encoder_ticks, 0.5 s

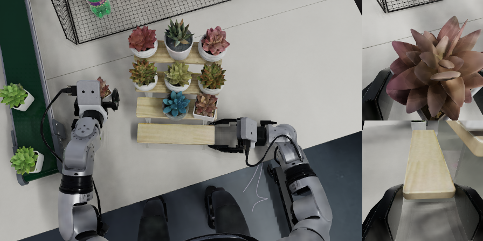R joints -28 -35 21 28 32 -15 71, 279 -71 39, 19 96 -19, 98 -19 -1, 51. L joints -44 42 -10 12 -46 51 6, 428 196 63, 81 -10 -58, -14 -99 -3, 68. Camera 144 29 825, 23 -3 -97, -14 -99 0
1734,1647,2284,2370,2413,1879,2861,51,1550,2525,1929,2189,1524,2630,2119,68

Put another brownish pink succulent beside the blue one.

1734,1647,2284,2370,2413,1879,2861,9,1585,2703,1960,1857,1366,2772,1910,27
